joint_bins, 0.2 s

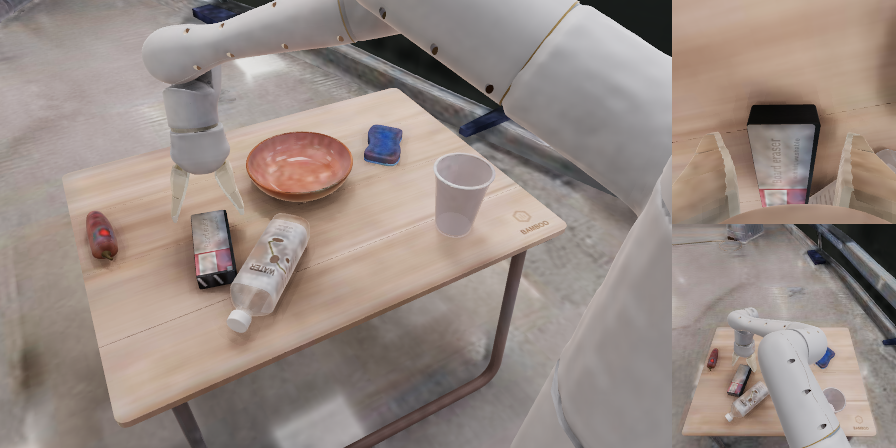R joints 25 69 33 45 -12 79 59, 643 191 39, -33 9 -94, -26 -96 0, 101. Camera -61 335 633, 65 -37 -67, -49 -87 0

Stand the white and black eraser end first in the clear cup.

128 129 129 131 126 123 129 136
